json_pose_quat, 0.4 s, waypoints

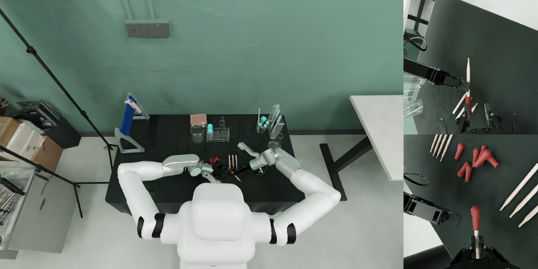R 363 -133 62, -10 66 -74, 56 -58 -59, 5. L 365 -74 75, 16 -73 -66, -54 50 -68, 27. Camera -120 35 1283, 53 3 -85, 4 -100 -1
{"right": {"position": [0.363, -0.133, 0.062], "rotation": [0.353, -0.888, -0.291, -0.057], "gripper": 0.005}, "left": {"position": [0.365, -0.074, 0.075], "rotation": [0.043, 0.294, -0.864, 0.408], "gripper": 0.027}}

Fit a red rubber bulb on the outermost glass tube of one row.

{"right": {"position": [0.413, -0.183, 0.055], "rotation": [0.234, -0.936, -0.173, -0.198], "gripper": 0.000}, "left": {"position": [0.400, -0.014, 0.088], "rotation": [0.071, 0.235, -0.928, 0.280], "gripper": 0.023}}
